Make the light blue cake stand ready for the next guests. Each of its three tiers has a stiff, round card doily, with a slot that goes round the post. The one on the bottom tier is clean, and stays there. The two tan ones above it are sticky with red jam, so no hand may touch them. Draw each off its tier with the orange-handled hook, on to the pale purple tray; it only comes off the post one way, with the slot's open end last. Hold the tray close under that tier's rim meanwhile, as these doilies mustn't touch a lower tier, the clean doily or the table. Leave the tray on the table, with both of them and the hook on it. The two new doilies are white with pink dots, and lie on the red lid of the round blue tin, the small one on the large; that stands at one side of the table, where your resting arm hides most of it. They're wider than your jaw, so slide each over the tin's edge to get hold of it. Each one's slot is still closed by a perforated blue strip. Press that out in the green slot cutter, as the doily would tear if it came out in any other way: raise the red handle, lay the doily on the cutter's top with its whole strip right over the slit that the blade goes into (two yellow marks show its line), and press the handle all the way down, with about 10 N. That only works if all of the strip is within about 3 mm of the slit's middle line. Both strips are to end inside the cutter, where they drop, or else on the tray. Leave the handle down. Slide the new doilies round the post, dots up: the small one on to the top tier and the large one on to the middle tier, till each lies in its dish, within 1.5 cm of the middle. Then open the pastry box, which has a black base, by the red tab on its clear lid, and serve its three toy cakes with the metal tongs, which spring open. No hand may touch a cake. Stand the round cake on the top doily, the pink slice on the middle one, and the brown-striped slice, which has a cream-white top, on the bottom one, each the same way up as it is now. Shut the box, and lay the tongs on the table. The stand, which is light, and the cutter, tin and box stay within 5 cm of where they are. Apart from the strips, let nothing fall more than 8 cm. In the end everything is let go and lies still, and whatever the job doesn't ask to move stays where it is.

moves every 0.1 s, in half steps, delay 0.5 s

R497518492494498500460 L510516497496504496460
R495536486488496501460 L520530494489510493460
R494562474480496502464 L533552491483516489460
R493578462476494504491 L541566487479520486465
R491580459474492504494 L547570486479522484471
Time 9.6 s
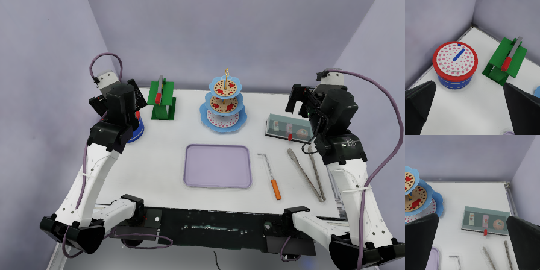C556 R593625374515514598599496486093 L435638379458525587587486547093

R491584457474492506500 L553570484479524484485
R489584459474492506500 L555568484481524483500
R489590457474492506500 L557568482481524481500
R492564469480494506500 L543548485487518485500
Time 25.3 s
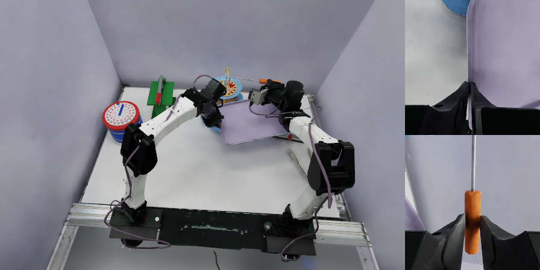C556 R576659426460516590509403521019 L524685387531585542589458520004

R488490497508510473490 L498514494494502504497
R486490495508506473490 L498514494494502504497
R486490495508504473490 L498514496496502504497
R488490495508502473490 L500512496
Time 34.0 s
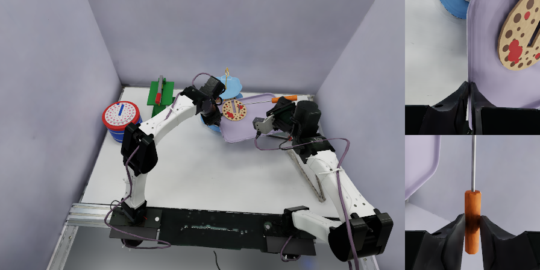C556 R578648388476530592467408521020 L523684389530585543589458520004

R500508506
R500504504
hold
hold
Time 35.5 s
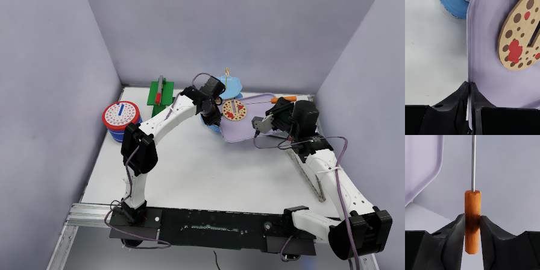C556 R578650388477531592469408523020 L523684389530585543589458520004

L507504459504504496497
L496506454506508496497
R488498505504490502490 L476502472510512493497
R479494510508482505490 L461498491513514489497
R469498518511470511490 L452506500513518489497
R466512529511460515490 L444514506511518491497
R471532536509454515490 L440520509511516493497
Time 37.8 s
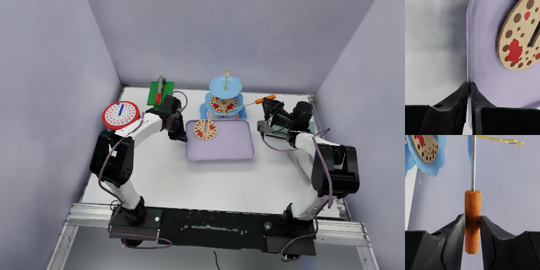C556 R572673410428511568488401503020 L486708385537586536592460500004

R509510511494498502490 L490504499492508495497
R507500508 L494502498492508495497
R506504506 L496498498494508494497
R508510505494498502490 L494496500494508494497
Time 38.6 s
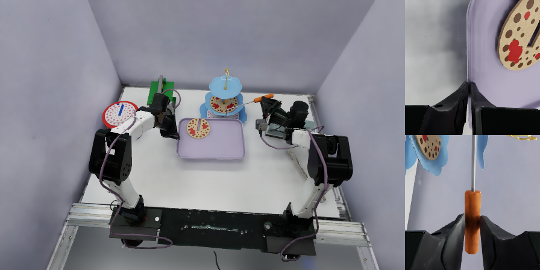C556 R573677416428509568488401501020 L478709388539585536592461494004

R508502503 L507496489492506495497
R508504503 L509496489492506495497
R508504503 L509496489492506495497
R506506502 L509496489492506495497
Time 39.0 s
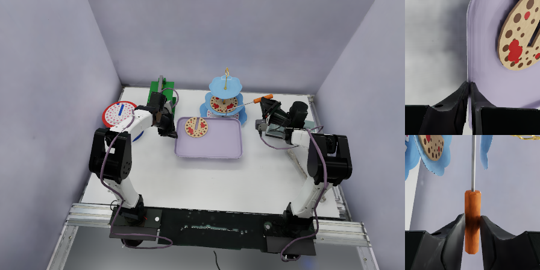C556 R573679416428510568488401502020 L475709390539585536592461493004

R504508500494498502490 L509498489492504495497
R500510498494498502490 L505500490494504494497
R500508498 L503502492
R500504500
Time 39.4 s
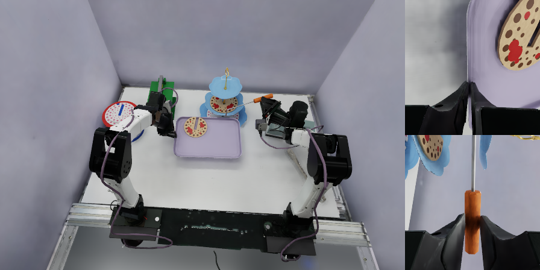C556 R573678417427510568488401502020 L475709390539585535592461493004

hold
hold
hold
hold
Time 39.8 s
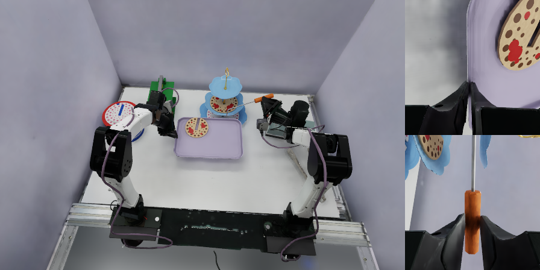C556 R574679417427510567489401503020 L476708389542585532591459492004

R513504513498516500490 L498498504
R526508526494530500490 L498496506500500502497
R531510534494540500490 L499492510
R529510536494544498490 L499488514
R519510533494544498490 L499492510
R514508529494544498490 L496496504
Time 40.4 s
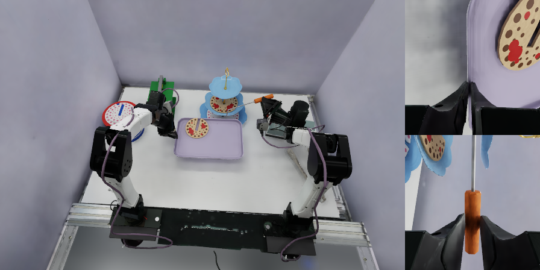C556 R574679417427510567490401504020 L476708389542585531590458492004

R514506525496544498490
R516504521498546498490 L498500496
R511500517500546498490 L498500498
R507500513500546496490
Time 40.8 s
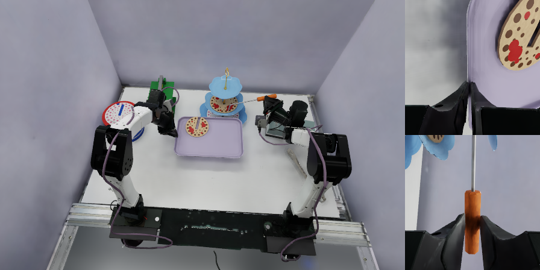C556 R577681421438513577491401509020 L476707391542585531590458492004

R501496508502540494490
R498494504503536490490
R496490500507528485490
R492486499509522481490
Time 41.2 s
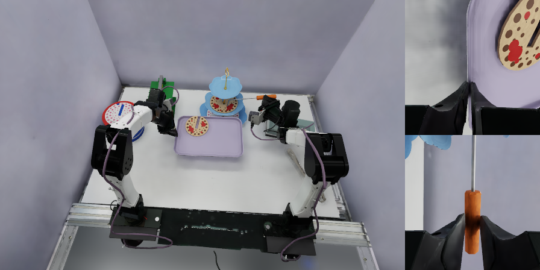C556 R577682424453516587492401514020 L476707391542585531590458492004

R490482499510514477490
R488480497512510473490
R486478497512506469490
R484478497513504467490
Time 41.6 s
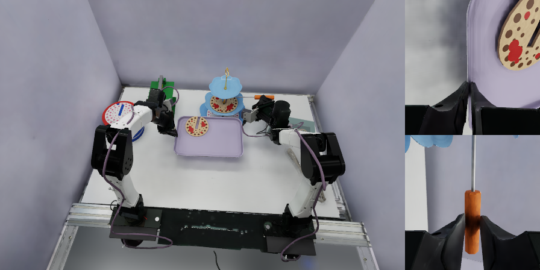C556 R575683425466519592491402516020 L476707390542585531590458492004

R482478497514502469490
R482476497514502469490
R482478495512500475490
R480480496510498479490
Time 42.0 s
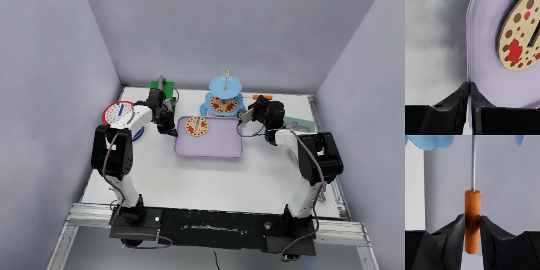C556 R572683425473519594483403515020 L476707391542585531590458492004

R480484498509490485490
R478486498507484487490
R482488497507474489490
R486488497507468491490
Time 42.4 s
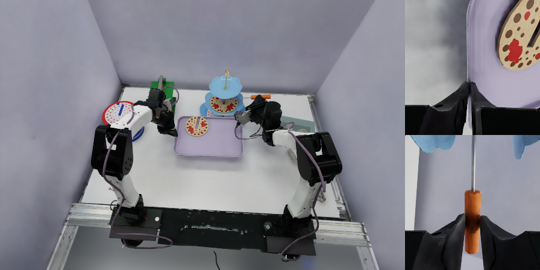C556 R570683425474520595473404513020 L476707391542585531590458492004

R492488497508466493490
R494490494508468493490
R489490493506470496490
R487492491506472496490
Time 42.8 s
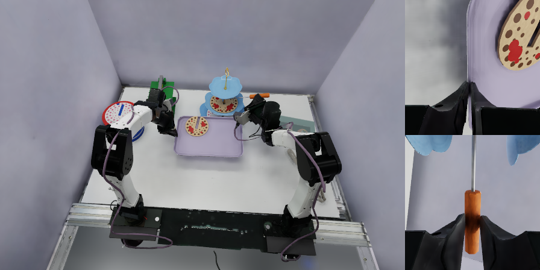C556 R568682425472519594469405509020 L476707391542585531591458492004

R487494489504474498490
R487494489504474500490
R489494487504476500490
R489492487504476500490
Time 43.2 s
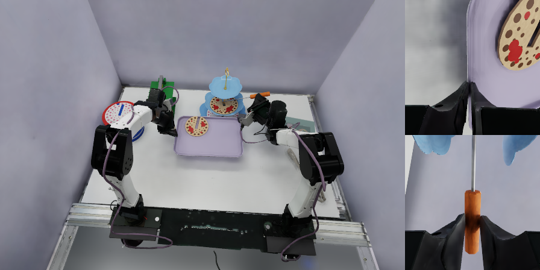C556 R570681425460518590468405505020 L476707391542585531591459492004

R491492487504478500490
R489490487506478500490
R489490487506480502490
R489490485504480502490
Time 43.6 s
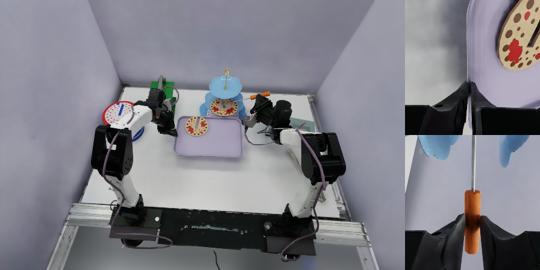C556 R569681423449518584470405502020 L476707391542585531591459492004

R489490485504480502490
R491490485504480504490
R491490485506482502490
R489488483506482502490
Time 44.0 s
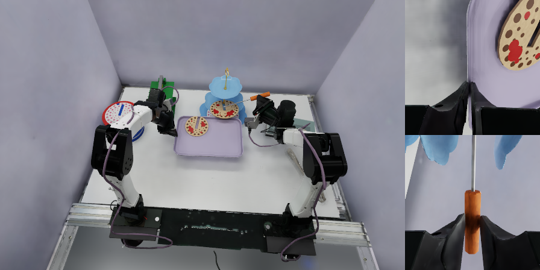C556 R570681422443517580472404500020 L476707391542585531591459492004

R491490485506484500490
R493492487506486498490
R493492490506490498490
R493494492506492498490
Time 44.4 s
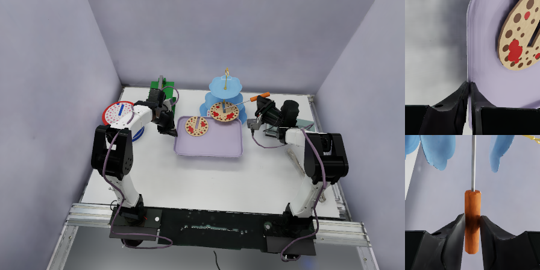C556 R570681420436516575474403498020 L476707391542585531591459492004

R494494494506496496490
R496494496506496496490
R498494496506498496490
R500494498506498498490
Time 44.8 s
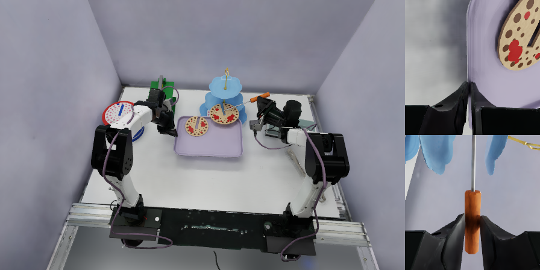C556 R569680419431514571476403496020 L476707391542585531591459492004

R498496498
R498496498
hold
R502496500
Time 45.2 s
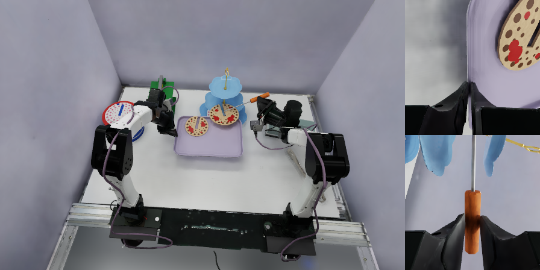C556 R569680418430514570476403495020 L476707391542585531591459492004

hold
hold
hold
hold
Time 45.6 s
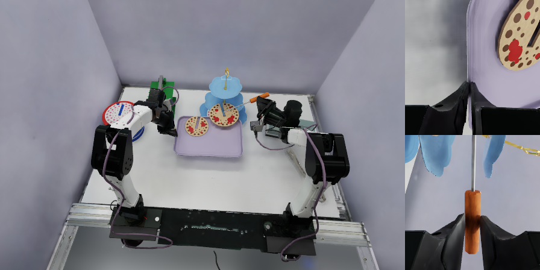C556 R569680418430514570475403494020 L476707391542585531591459492004

R500504498
R500504498
R500506498
R502518500492502499490
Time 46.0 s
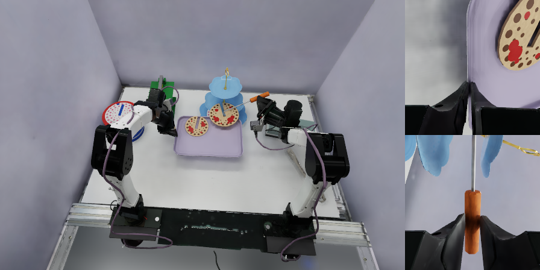C556 R569679418430513570475404492020 L476707391542585531591459492004

R502530500486504499490
R504534500482506499490
R506538500482506499490
R513532493486518497490
R519526484490526497490
R516524473490530495490
R507506465494530494490
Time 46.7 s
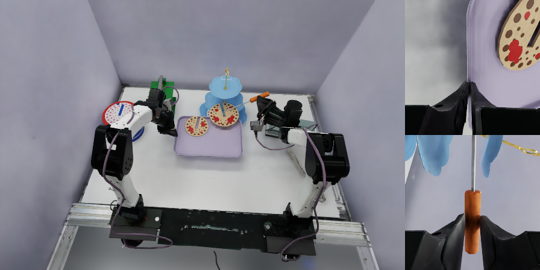C556 R569680418430513570475403493020 L476707391542585531591459492004

R501486464500528496490
R503490464498528496490
R505494465498528498490
R507496465496530498490
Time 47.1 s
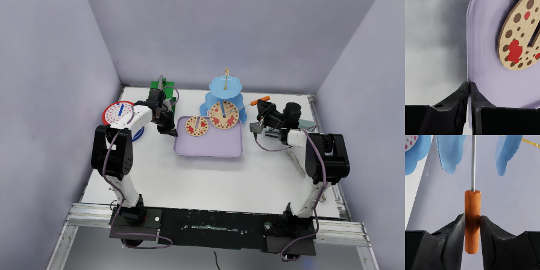C556 R571686417434519573473404502020 L476707391542586531591459492004

R507500463496530498490
R507504461494530496490
R507504461494530496490
R507506461492528497490
